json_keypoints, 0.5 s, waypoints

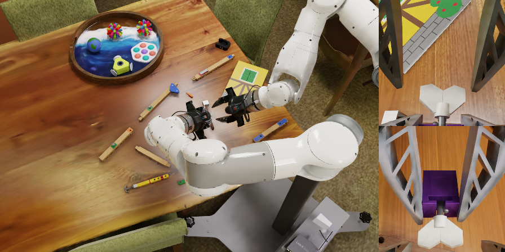R 406 110 91, 63 36 -69, 78 -33 53, 43. L 421 141 80, 3 -80 -60, -82 33 -48, 24. Camera -33 693 1204, 36 -36 -86, -71 -70 0
{"right": {"points": [330.8, 67.1, 173.8, 381.4, 120.1, 73.7, 430.3, 99.6, 107.3]}, "left": {"points": [417.4, 236.5, 152.4, 403.4, 147.6, 70.0, 439.2, 133.4, 90.9]}}

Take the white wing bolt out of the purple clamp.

{"right": {"points": [332.9, 70.0, 170.6, 382.8, 123.1, 70.2, 432.1, 102.8, 103.7]}, "left": {"points": [417.5, 236.3, 152.6, 413.2, 143.6, 75.9, 429.6, 137.1, 85.5]}}
